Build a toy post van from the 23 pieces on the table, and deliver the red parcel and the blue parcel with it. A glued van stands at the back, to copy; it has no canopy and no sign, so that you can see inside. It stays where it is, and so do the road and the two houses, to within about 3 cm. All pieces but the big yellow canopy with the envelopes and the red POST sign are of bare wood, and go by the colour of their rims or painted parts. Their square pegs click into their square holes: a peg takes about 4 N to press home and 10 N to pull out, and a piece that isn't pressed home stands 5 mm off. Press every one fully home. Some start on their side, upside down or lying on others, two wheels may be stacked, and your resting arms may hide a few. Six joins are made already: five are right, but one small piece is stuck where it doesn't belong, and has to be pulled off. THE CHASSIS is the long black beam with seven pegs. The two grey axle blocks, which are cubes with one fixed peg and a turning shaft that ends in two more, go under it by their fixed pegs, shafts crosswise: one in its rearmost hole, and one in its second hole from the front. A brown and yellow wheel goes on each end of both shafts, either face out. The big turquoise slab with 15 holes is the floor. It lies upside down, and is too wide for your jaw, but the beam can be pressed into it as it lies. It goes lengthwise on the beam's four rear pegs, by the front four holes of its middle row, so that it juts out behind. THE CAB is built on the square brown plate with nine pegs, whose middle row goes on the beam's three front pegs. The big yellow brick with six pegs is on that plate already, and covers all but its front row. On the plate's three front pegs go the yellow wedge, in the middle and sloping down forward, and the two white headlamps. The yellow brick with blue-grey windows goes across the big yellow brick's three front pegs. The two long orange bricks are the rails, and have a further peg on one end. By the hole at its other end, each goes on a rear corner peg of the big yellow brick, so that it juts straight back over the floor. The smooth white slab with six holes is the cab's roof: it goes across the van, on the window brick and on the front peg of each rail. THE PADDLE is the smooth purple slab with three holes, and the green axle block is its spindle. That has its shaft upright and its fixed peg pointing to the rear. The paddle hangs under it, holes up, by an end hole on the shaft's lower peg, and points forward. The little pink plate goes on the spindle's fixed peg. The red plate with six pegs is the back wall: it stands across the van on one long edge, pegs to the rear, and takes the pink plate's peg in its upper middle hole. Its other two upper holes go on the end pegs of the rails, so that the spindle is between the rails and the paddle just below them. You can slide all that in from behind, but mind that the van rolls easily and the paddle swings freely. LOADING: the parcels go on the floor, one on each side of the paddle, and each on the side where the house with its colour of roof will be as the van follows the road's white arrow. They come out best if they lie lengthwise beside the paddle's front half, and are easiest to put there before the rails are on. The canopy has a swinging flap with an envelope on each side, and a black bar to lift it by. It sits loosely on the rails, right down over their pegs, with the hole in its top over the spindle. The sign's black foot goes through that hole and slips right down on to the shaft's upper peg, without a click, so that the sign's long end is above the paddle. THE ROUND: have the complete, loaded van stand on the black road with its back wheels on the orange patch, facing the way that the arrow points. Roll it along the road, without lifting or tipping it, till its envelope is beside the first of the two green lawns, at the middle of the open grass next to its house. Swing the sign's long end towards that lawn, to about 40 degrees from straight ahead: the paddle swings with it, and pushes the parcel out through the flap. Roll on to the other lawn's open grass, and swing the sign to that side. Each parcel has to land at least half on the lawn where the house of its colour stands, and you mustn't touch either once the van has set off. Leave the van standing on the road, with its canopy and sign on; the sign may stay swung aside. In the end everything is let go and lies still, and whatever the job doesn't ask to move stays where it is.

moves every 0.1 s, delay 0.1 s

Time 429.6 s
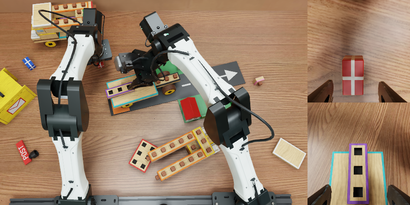C570 R482688336433572480470499595061 L453715372494596527597499525049

L498514498
L497514498
L497514499
L497515499
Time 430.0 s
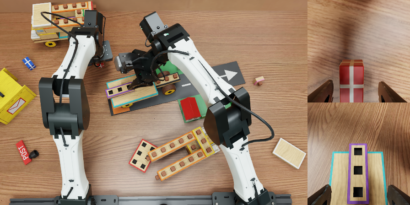C570 R482688336433572480470499595061 L453718373494596527597499526049

L497514497
L497511497
L497508497
L497507496
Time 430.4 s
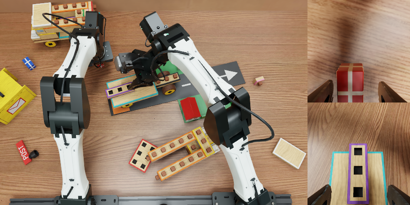C570 R482688336433572480470499595061 L453719373494596527597499526049

L497507496
L497507496
L497506495
L497504496
L498502499
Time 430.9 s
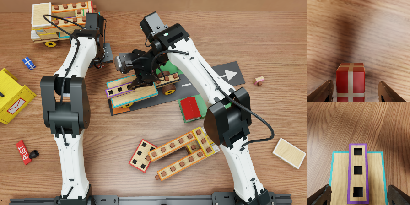C570 R482688336433572480470499595061 L453721372494596526597499526049

hold
hold
L500500500500500500460
L500500500500500500460
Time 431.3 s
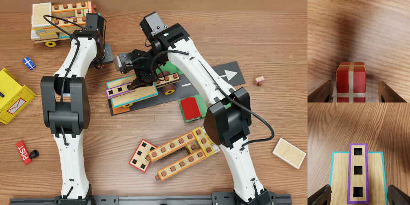C570 R482688336433572480470499595061 L453721372493596526597500526028

L500500500500500500472
L500500500500500500476
L500500499500500500476
L500500499500500500476
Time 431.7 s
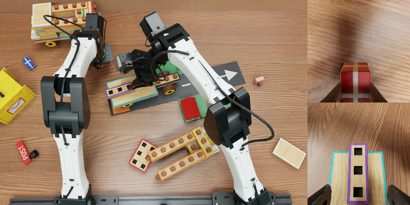C570 R482688336433572480470499595061 L453721372493596526597500526025

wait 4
R509500497499505497500 L500491500
R517499494498509494500 L501483499
R532497489496519490500 L507462494500506500490
R545493488496528486500 L512441491500511500490
R560493485494538483500 L524420487503524500490
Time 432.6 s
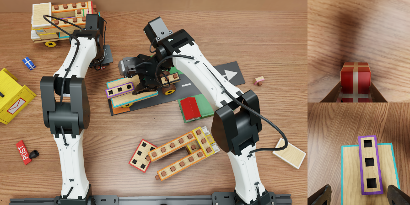C570 R489688330437576485481504598061 L452720366493598517597503523024

R568495485493545482500 L538404489508535498490
R573500484492550482500 L553402481509547496490
R575502484493553483500 L560410473508554495490
R576504485494556485500 L565430464507561495490
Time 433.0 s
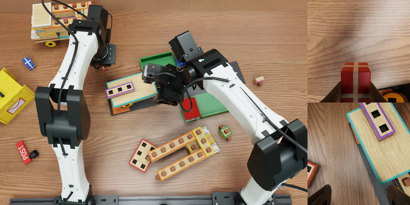C570 R510684321449586506525508597061 L464698357500599517599502486024

R576503485496558487500 L568445458507565495490
R576502486498559490500 L570468451506568494490
R576502486500560491500 L569487445504569494490
R567502490501553494500 L558511452503560494490
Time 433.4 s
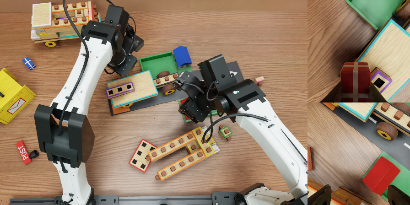C570 R533682312467590528571504570061 L485689342514598513570499429024

R557503493502546495500 L548524463505550493490
R538506498500531496500 L530521476504533494490
R523508501499520496500 L518512485503520495490
R514509503498511497500 L511496496504511495490
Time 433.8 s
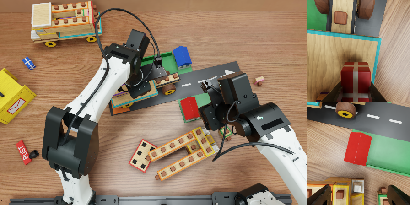C570 R544681310480590539590502543061 L495701333521598506537498407024

R510509502498507497500 L509488498503506495490
R508508502498505497500 L508487498502504495490
R507507502498505497500 L508487498502503495490
R506507502498504498500 L508487498502503495490
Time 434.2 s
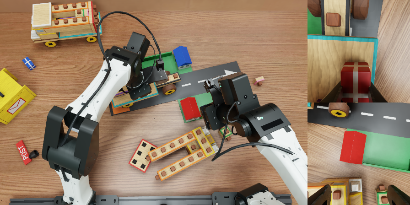C570 R546681310483590540592501539061 L496702333522597507535499406024

R504506502498502499500 L508487498502503495490
R502505501 L506487498502502496490
R500503500 L505489499502502497490
L503494499
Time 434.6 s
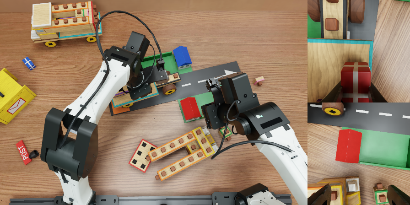C570 R547683311485591539593500536061 L497699332525596508533499406024

L502498500
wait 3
L500503500
L501506500500500502490
L501509500
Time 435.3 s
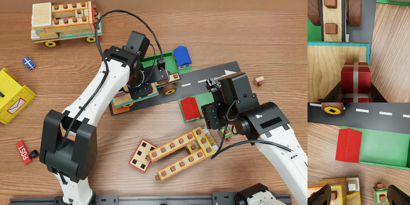C570 R547683310485591538593500536061 L498699332526596508532499405024

L500510500
L497512500
L496512500
L496511500
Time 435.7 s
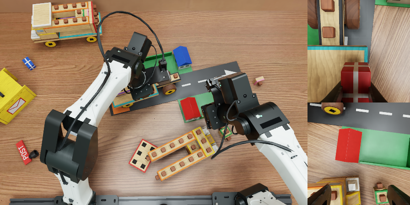C570 R547683310485591538593500536061 L499699332527596508531499405024

L497511501
L496511500
L497511500
L496510500
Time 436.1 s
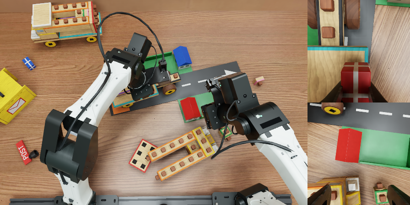C570 R547683310485591538593500537061 L499700332527596508531500405024

L496509501
L497509501
L497509501
L497509500
L497508500
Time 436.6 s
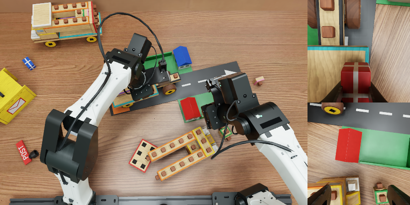C570 R547683310485591538593500537061 L498701332526596509531500405025

L498507500
L499506500
L499504500
hold
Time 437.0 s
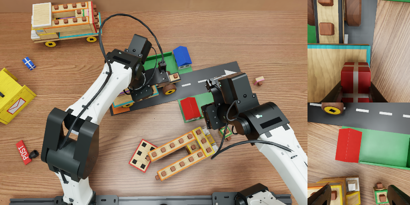C570 R547683310485591538593500537061 L498702332525597508531500405025

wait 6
L500501500500501500531
L500501500500501500531
L500501500500501500523
L500498500
